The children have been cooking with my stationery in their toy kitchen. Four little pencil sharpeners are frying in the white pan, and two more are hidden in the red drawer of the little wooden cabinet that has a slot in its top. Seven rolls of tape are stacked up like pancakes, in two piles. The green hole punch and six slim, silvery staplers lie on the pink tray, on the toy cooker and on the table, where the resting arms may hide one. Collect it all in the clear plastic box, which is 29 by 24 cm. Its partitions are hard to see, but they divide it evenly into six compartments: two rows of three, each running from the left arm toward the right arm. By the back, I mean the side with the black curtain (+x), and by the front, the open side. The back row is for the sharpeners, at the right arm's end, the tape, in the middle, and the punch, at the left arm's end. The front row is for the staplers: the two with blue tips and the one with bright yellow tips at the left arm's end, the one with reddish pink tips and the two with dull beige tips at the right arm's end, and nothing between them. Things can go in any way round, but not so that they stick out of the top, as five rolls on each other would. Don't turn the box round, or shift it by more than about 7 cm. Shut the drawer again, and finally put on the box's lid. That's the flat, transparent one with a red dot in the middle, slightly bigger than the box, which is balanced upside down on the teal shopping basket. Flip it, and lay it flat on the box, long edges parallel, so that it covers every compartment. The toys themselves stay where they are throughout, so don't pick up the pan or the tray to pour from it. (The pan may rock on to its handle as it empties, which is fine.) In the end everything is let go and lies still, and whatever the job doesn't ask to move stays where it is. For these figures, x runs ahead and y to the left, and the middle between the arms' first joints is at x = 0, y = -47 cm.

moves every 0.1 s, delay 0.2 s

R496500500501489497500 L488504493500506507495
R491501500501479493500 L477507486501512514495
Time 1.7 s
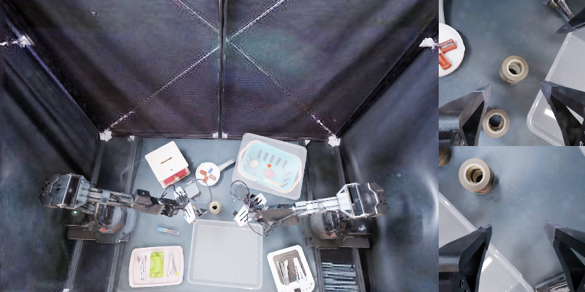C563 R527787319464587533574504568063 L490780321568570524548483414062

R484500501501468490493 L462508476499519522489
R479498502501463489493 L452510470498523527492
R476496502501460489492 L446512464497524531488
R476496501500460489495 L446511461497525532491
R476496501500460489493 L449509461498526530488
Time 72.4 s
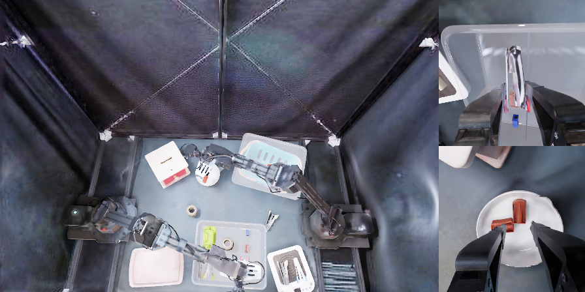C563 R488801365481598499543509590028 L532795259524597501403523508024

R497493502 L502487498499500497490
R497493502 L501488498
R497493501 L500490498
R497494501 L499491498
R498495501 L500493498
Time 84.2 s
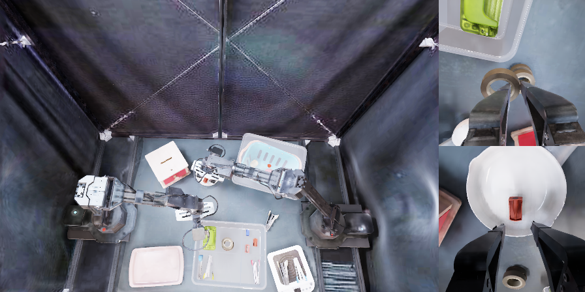C563 R491800355490599506593511465030 L484792310498600501402498480011

R497491504 L565495471500514498490
R497490504 L555494476500512497490
R497490504501500503500 L546492480500510497490
R497490504 L534491487500507498490
R497491504 L525490491500505498490
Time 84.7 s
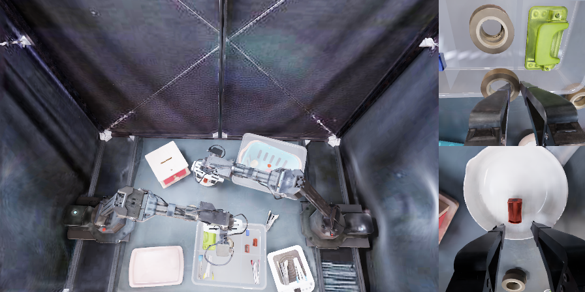C563 R491801355491599506593511466030 L511794298497600502400497501011

R498491503 L515489496499503497490
R498491502 L509489498499501497490
R498491501 L506488499499500497490
R498494500 L505489499499500497490
R499497500 L505489499
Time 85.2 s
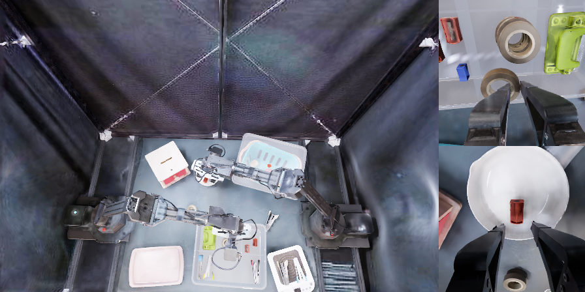C563 R491800356489599506593512466030 L517794295497600502400497506011

L505489499500500497490
L504490500
L502492500
L501493500
L501494500
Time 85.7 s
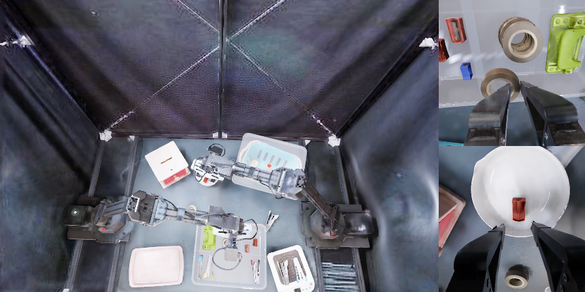C563 R490799356488599506593513466030 L518793295498600501400498506011

L501494500
L501495500
L500496499
L500498499
hold
hold
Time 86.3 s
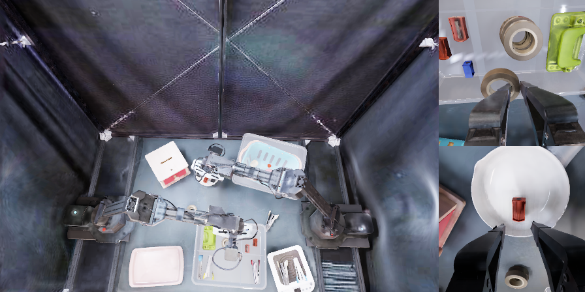C563 R490799356488599506593513466030 L519792295499600502400499506011

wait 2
L500510500
L501519500
R501509501 L499528500500499501490
R501517503500498500500 L497534498
R501523503 L496537499500499503490
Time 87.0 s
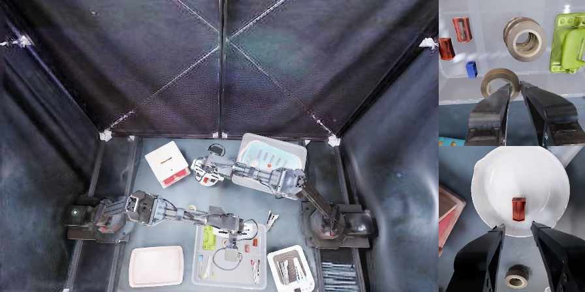C563 R490799356488599506593513466030 L520793294502600501400501506011

R501527503 L495537498500500503490
R502528501499500497500 L494536498500500504490
R503528500499500496500 L493538499500500505490
R504523500499501497500 L491538499500500506490
R503519500499500497500 L490538499500500506490
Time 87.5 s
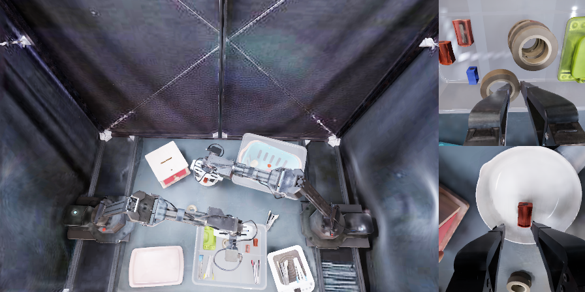C563 R488802357486599507593516468030 L521798294505600501400505506012

R504517500499500497500 L490535499501500507490
R504516499499500497500 L489533499501500507490
R504516499499500497500 L488531499501500507490
R504516499499500497500 L489531499501500507490
R503512500499501498470 L489531499500500507514
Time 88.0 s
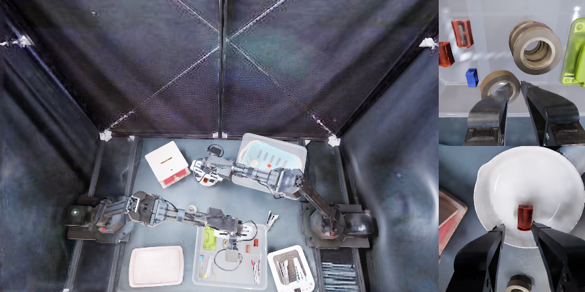C563 R488804357486599507593516468030 L522800294506600501400506505013

R502509499499500498470 L489531499500501507509
R502507499499500499484 L489528499501501507505
R501506499 L496510499
R501505499 L498503500
R501505499
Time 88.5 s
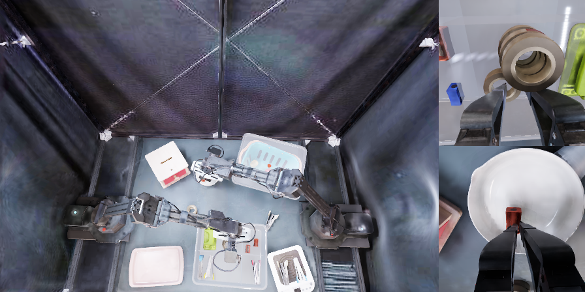C563 R489806358488599507594514468000 L519808294500600501400500506021

R501505499
R501505499 L501498501
R503491498 L500486501
R505478496 L501474501
R507457494 L503454501
R507436493 L505438500499500497500
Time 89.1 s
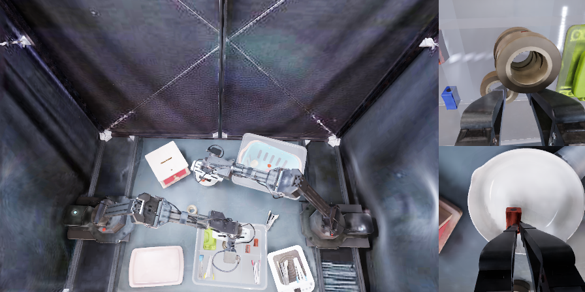C563 R490806357488599506594513467000 L518808294497600502400497506021

R510434481501499504500 L495438500499499496500
R515444467501498505500 L484447500499499496500
R523465446501496505500 L464467503499497496504
R528480432500494504500 L447483504499495498500
R532487428500493504500 L438493510499492498506
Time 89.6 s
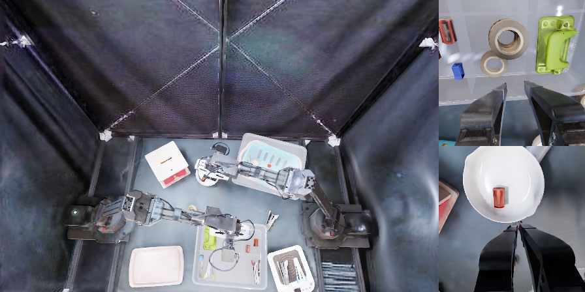C563 R497791351490599505594511468000 L513791294497600502400497505022

R535491429500493504500 L436498516500490498500
R539493432500493504500 L439501526500486498506
R542496435500492504500 L442504536500483498500
R546498437500491504500 L451507545500481499505
R549500440501491504500 L458508547500481499500
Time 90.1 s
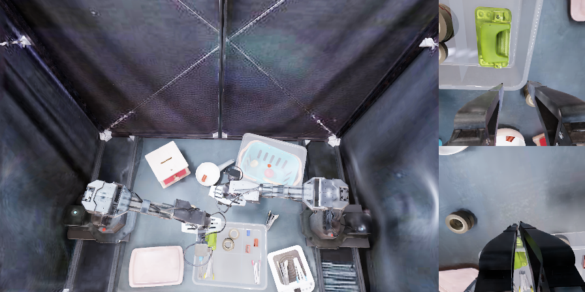C563 R512789321486599504596515477000 L486789300498600501400499492031

R549501444501491503500 L470514538500485499500
R548503447500491503500 L478519528500488499500
R541503457500493502500 L488519516500493500500
R534503465500494502500 L494517509500496500500
R525503476500496501500 L498511505
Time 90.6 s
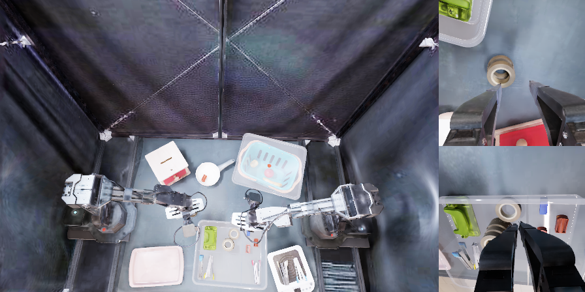C563 R532790297481598502597519489000 L471794315499600501404500471034

R518503483500496500500 L499508504
R511501490 L499506504
R506501495 L498506503
R503500497 L499505503
R503501498 L499505503
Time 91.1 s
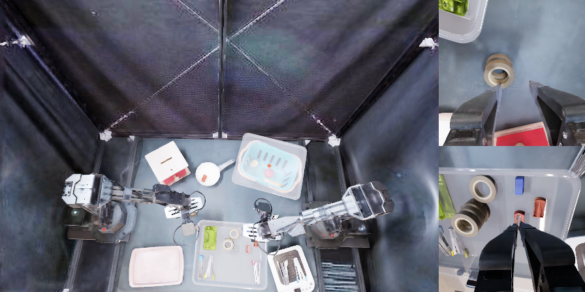C563 R540791289480598500598520494000 L470796316501600501405501469034

R503501498 L499504503
R502500498 L499502502
R502500499
hold
hold
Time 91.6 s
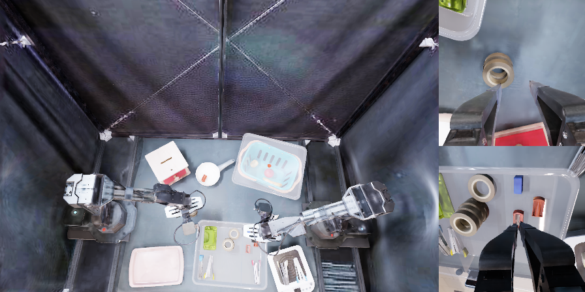C563 R541791288480598500598520494000 L470797317500600501405500468034

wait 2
R491499509500502500514 L499508502
R481498520500503500506 L499516504
R463497536500506499505 L500520503
R451496550500509498500 L501518502
R445495556500510498506 L500515501
R444495557499510499506 L500511501
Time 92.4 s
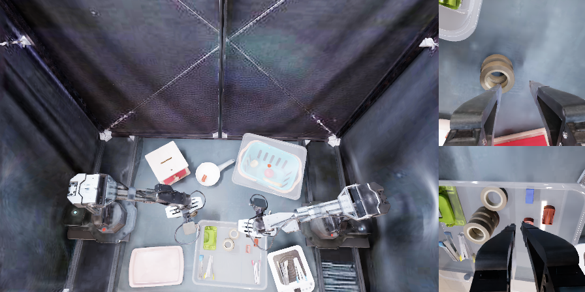C563 R534790295481598501598519491005 L470802318499600501406500467034

R445495557499509499508 L500506501
R445495557499509499505 L500503500
R447496560499509499508
R450497563500509499506
R456500567500509499508
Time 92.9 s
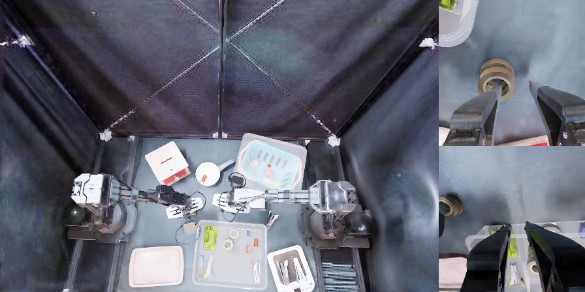C563 R511788319484599503596516478016 L470806318499600501405500467034

R460501570500508500505
R467506570500508500506 L499500500500501500466
R473508568500507500500 L500500500500500500466
R481515552500506501500 L500500500500500500479
R487521538500504502500 L500499500500500500490
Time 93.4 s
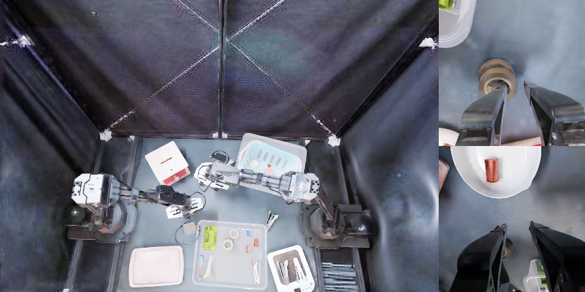C563 R493791346488599504594513467027 L470806318499600501405500468016

R492518522 L500484500500500500490
R494513512 L500470500500500500490
R495503508 L510456497500502499490
R497498506 L520449493500503498490
R498496505 L541463482500508498490
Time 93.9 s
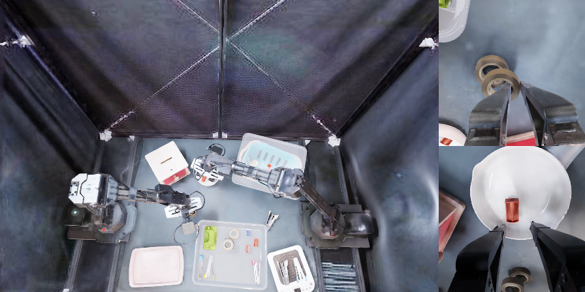C563 R490801357489599504592512463028 L468802318497600501405497468011

R498496505 L558478472500513497490
R499496506 L568491464500516498490
R499496506 L572496461500517499490
R499496505 L571497462500517499490
R500496504 L569497463500516498490
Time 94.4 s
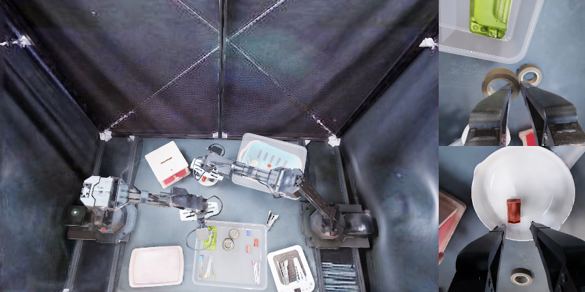C563 R489801357488599504592513464028 L489792310498600501402498482011

R499496502 L558495468499513498490
R498496501 L548493473499511498490
R498496501 L535492480499508498490
R499497501 L525491484500506498490
R500498501 L515490488500503498490
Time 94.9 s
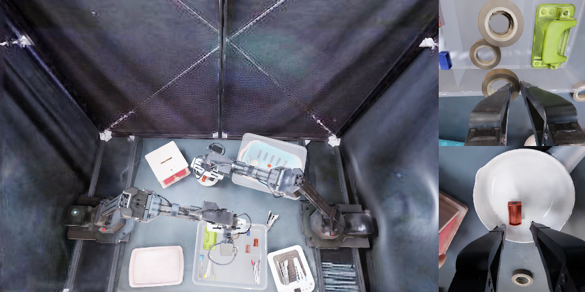C563 R489801358488599505592513463028 L514794299497600502400497501011

R499498500 L508490491500502498490
R500498501 L505490493499502497490
R499498500 L504490494499501497490
R499498500 L503490494499501497490
L503490494
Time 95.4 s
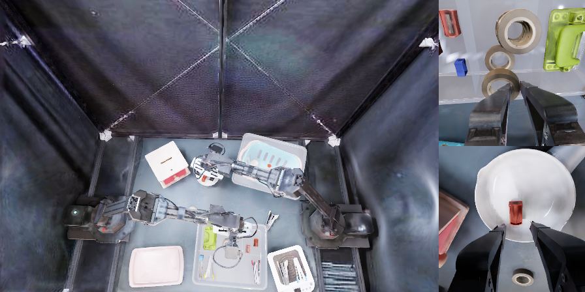C563 R489801358487599505592513463028 L518794297497600502400497504011

L502490495
L502490496
L502491498
L502492499
L501494500
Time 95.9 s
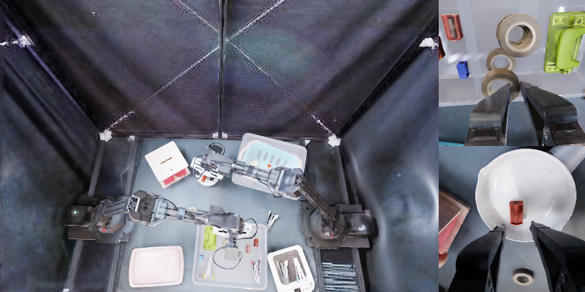C563 R489800358487599505592514463028 L518794295498600501400498505011

L501496500
hold
hold
hold
R499508501501498499500 L500509500
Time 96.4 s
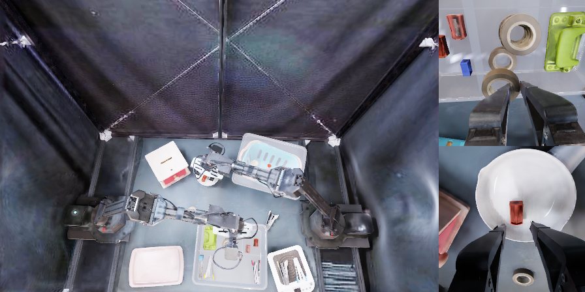C563 R489800358487599505592514463028 L519792295499600501400499505011

R497517501501494499500 L500519500500501500490
R496523502501495499500 L498527500
R496527501 L496533499
R498523501 L495533499501500503490
R499519500 L494534498501500504490
R499514500 L493530499501500504490
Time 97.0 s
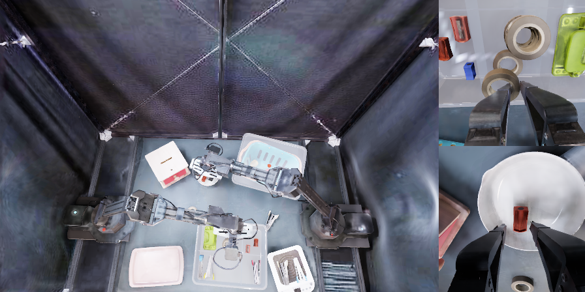C563 R488804359487599506593514468028 L520796295503600500400503506011

R500511500 L493527499501500504490
R500509499 L493522501501500504490
R501510498 L493520501501500505490
R501509499 L493518501501500505490
R501509499 L493516501501500504490
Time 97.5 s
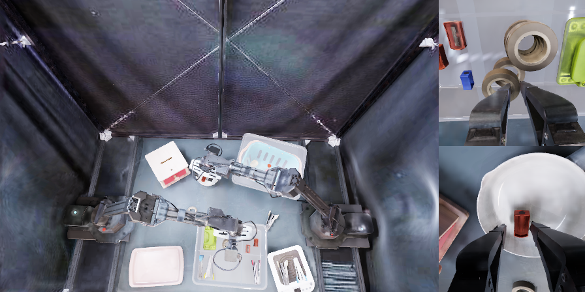C563 R487806359487599506593515468028 L520801294503600500400503507011

R501507499500500499472 L494515501501500504514
R501504499500500499472 L494515501501500504511
R501503499500500499483 L495512500501499503508
R501503499499500499483 L496507500
R501503499499500499483 L497505501
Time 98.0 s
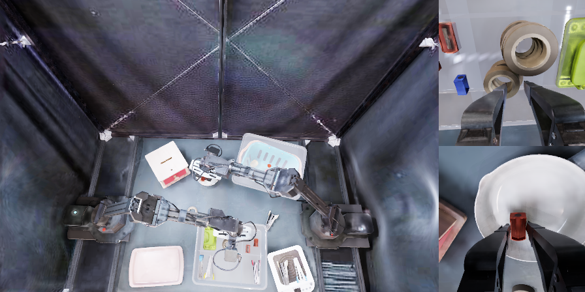C563 R487808359487599506594514468018 L519804294501600501400501507021

R501502499 L499503501
R501503499
R501502499
R503489499 L500484500
R504476498 L500469500
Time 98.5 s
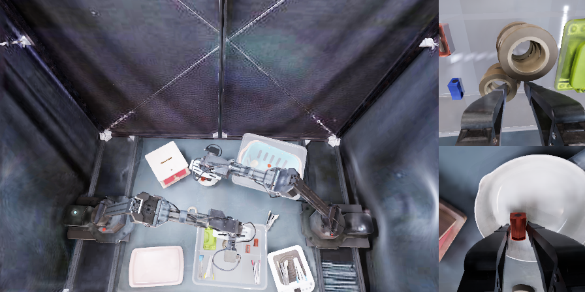C563 R487808359487599506594514468018 L519805294499600502400499506021

R506456497 L497452502
R504435498 L496438503499498497500
R505425495502500505490 L479449513499494496500
R508426490502499505490 L462466522499490496500
R519447475502497505490 L445485533499486497508
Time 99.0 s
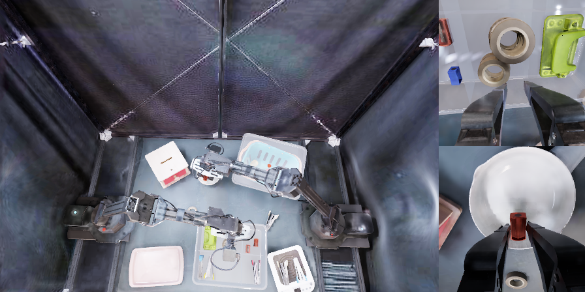C563 R491799358492600503594509467018 L515794295496600502400496505021

R529468459502495504490 L436495539500483498508
R535483445502493505490 L432500541500482498508
R538492438501492505490 L431502539500483498500
R541496438501493504490 L436504535500485498506
R543498439501494504490 L441506533500485499500
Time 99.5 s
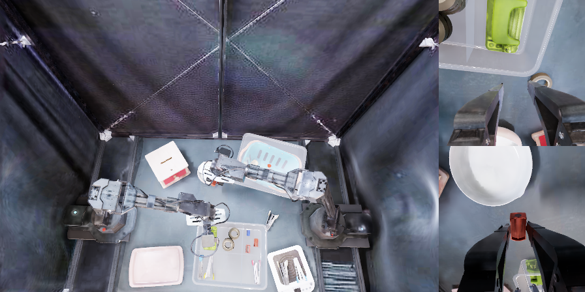C563 R502786344488599504595513473018 L489790307498600502401498484031

R544500440501493504490 L460517523500490500500
R543501440501493504490 L477526514500494500500
R543503440500493503490 L491527506
R544505440500493503490 L496523504
R542505443500493503490 L497516504
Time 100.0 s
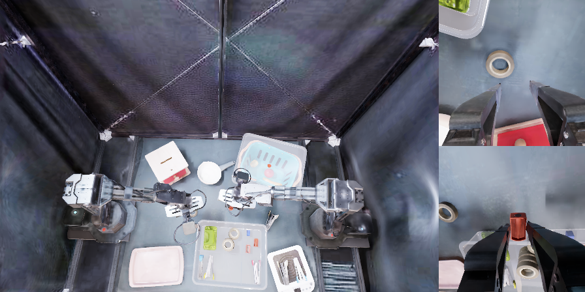C563 R521788318484599503597517482018 L470796317500600501405500469035

R540505446501493502490 L498509503
R534506457501494501490 L498506503
R529505464501494501490 L498505503
R520504476500496501490 L498505503
R515503483 L498504503
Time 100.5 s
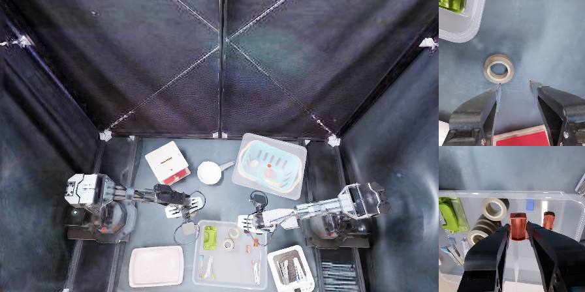C563 R537790295481598501598519491018 L470799317500600501405501469035

R509503491 L499504503
R505502496 L499502502
R503501498
R503501499
R503501499
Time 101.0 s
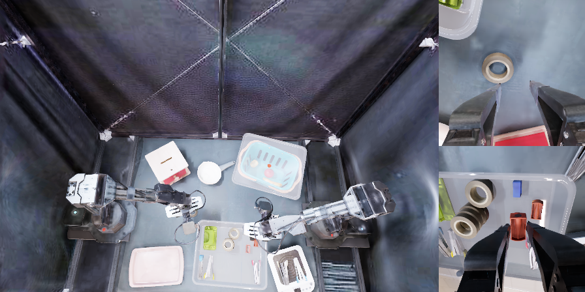C563 R541790290480598501598520493018 L470800318499600501405500468035

R502501499
hold
hold
hold
hold
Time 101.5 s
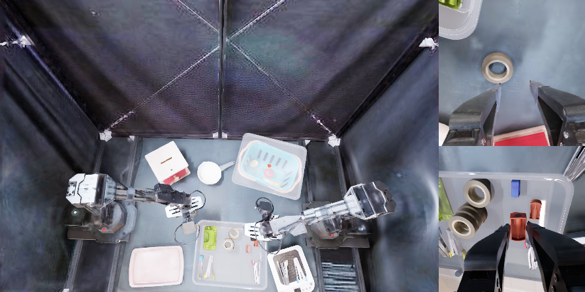C563 R542791290480598501598520494018 L470800318499600501405500468035

R498510498
R496519497
R495528497
R495532499
R496530501
R496527501
R497523502
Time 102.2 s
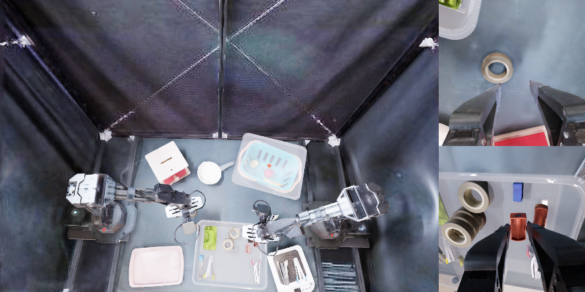C563 R540799289479598500598521494018 L470800318499600501405500468035

R498520502
R498516503
R500514503
R500509503
R501506503
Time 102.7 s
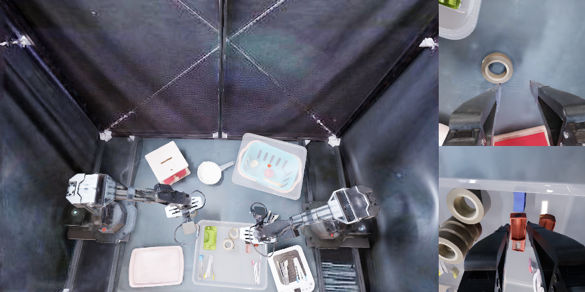C563 R538806288479598500598521495018 L470801318499600501405500468035

R501505503 L501509499
R501504504 L503518497
R501504503501501499514 L502521497
R501504503501501499508 L501521497
R501503502500501499505 L500516497
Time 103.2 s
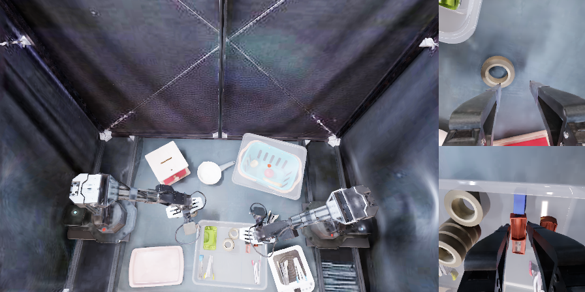C563 R538807288479598501598521495018 L470804318499600501405500468035

R501502502 L500512497
R504488501 L500506497
R506474501 L500502497
R508456500500498501500 L500500498
R509445499500496502500 L499500498
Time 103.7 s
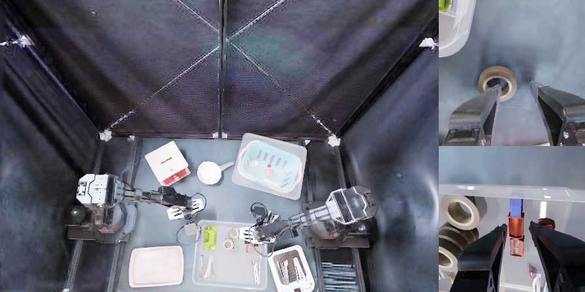C563 R539807289481598501598519493026 L470810318499600501405500467035

R508451501502486501500 L500500498
R508463503503476500500 L500500498
R508479506504466499500 L500500498500501500464
R507487508505462500500 L500500498500500500464
R507492509505460499500 L500500499499500500479
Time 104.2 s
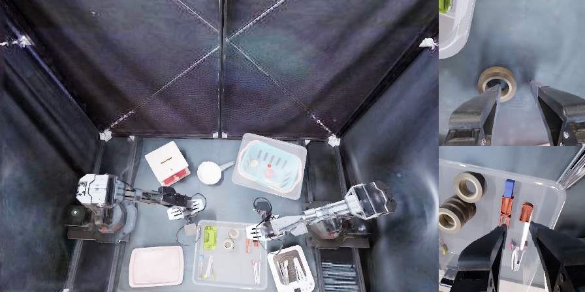C563 R545791290483599501597516517026 L470810318499600501405500468028

R509494510506459498500 L500500499499500500489
R511496510506459498505 L500487500500500500489
R511496510505458498505 L500475501500500500489
R511496510505458498505 L504456500
R511497511505459498500 L509443500
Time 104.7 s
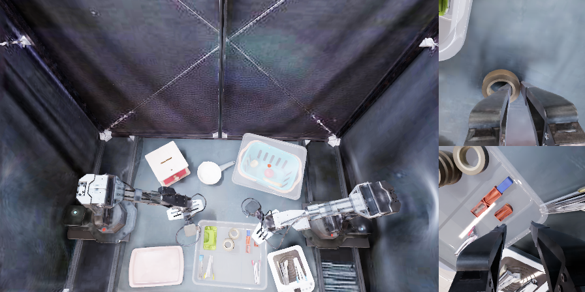C563 R550789294487599500565509575028 L469809317497600501405498468011

R512498510504458498500 L523450493500504497490
R512498510503458498500 L535462487500508497490
R511499510502458498500 L551479478500512498490
R512500510502459498500 L561491472500514499490
R512501510502459498506 L567496470500515498490
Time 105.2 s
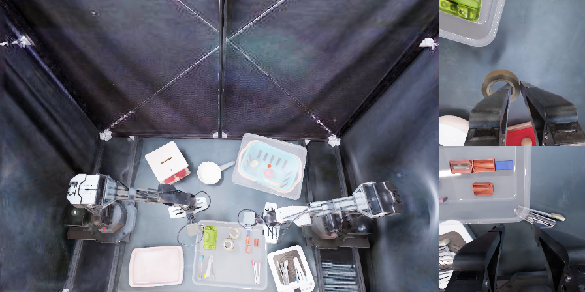C563 R555790299492600500501500600031 L476792314498600501404498473011

R512501510501459498506 L568497469500515498490
R512501510501459497505 L566496472500514498490
R512500509501460497500 L561495474500513498490
R510501508501465498500 L551494479500511498490
R508501507501470498500 L542492482500509498490
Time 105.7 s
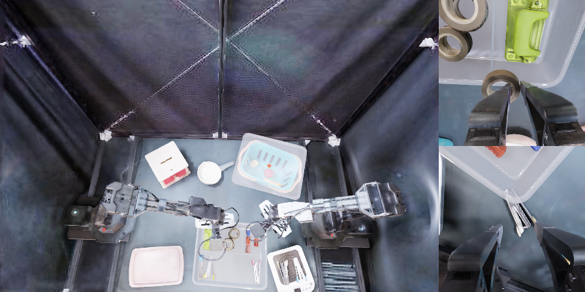C563 R561791304498600500437499578038 L503793302497600501400497494011

R506501505500479499500 L530492488500506498490
R505501503500486499500 L523490492499505497490
R502500501500494500500 L515489496499503497490
L509489497499501497490
L505489498
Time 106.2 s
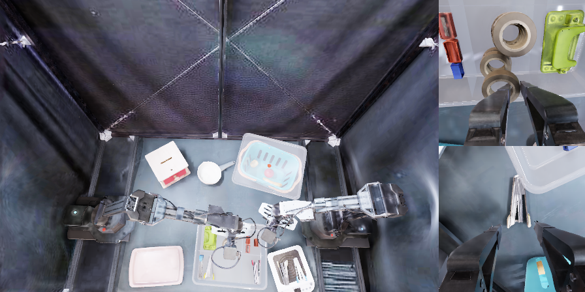C563 R564792307501600501413500548038 L517795296497600502400497505011

L505489498
R499498499 L505490498
L505489498
L503490499
L502492499
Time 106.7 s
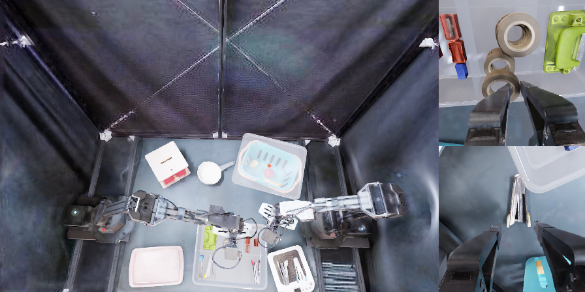C563 R565792307500600501412500548038 L518794296497600501400497505011

L502492499
L502494500
L501494500
L500495500
L500497501
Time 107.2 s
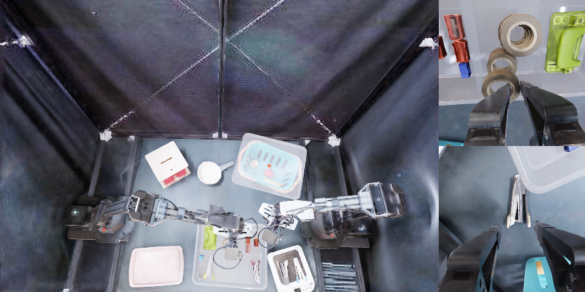C563 R564792307500600501412500548038 L519793295498600501400498505011

hold
hold
hold
R500510501 L499508499
R501521502 L499515499
R502529503 L498521499
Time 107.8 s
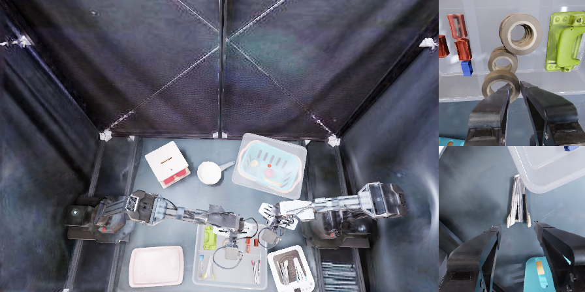C563 R564792307500600501412500548038 L519792295500600501400500506011

R503532503 L497525498
R503529502 L497524498
R503527502 L496525498
R502523501 L495524498501500503490
R502520501 L495523499501500504490
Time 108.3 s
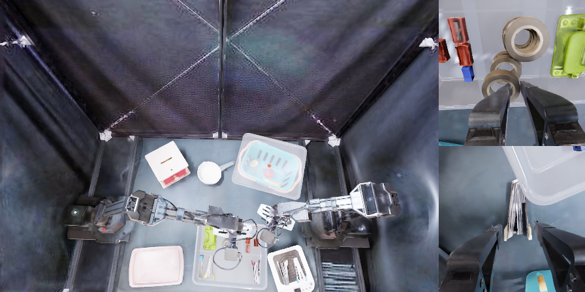C563 R564802308499600501412499548038 L520796295502600500400502506011

R502515500 L495520500501500504490
R503513500 L495517501501500504490
R503509500 L495515501501500503490
R503505500 L496515501501500503490
R504504500 L496515501501500503514
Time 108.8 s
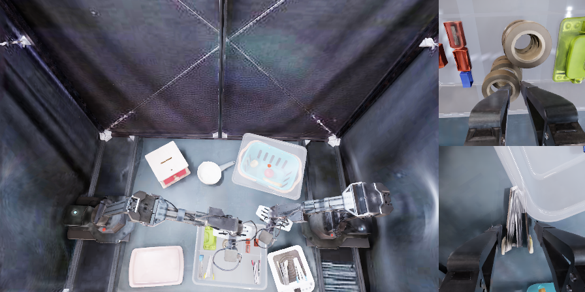C563 R563808308499600500412499548038 L520799294502600501400502507011

R504504500 L496513501501500503511
R504503500 L496511501501500503508
R504503500 L497507501
R503503500 L498504501
R502502500 L498502500
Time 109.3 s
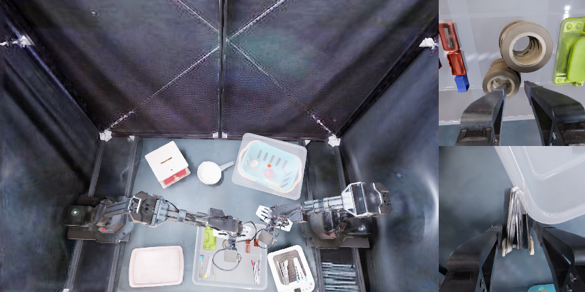C563 R564809308499600500412499548038 L519802294500600501400500507021

hold
hold
R500500500500499500462 L500487500
R500500500500500500462 L500473501
R500500500500500500473 L497458504501498499500
